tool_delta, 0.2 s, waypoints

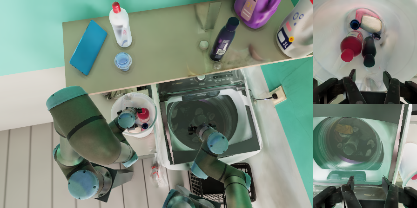R 212 1055 215, -7 91 42, -99 1 -17, 61. L -164 1177 336, -7 91 42, -99 0 -16, 61. Camera 757, -1 95 30, 100 1 0

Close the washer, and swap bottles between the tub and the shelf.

done
